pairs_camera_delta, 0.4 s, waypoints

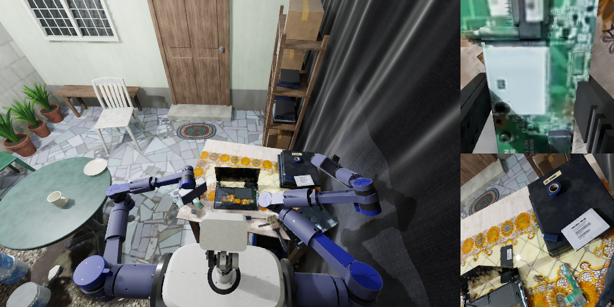R 397 46 867, 2 -16 99, 83 55 7, 82. L -195 266 1127, 0 67 74, 77 -47 43, 36. Camera 1096, 0 -67 -74

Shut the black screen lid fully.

R: position x=+0 y=-5 z=-1 rotation rx=+0.5 ry=+0.4 rz=-0.9 | L: position x=-6 y=+0 z=+0 rotation rx=+0.0 ry=-0.1 rz=+0.0 grip=-36
